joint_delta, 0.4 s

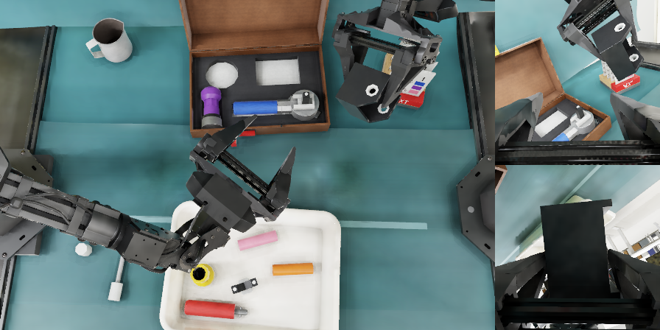R joints -49 10 11 37 98 86, 150 -178 189, -71 16 -69, -58 -69 43, 59. L joints -15 23 21 105 76 -123, 68 -28 198, 80 -60 2, -58 -78 -22, 68. Camera -159 -11 792, 30 3 -95, 2 -100 -2

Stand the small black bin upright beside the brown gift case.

R583520513748387272460 L500500500500500500499
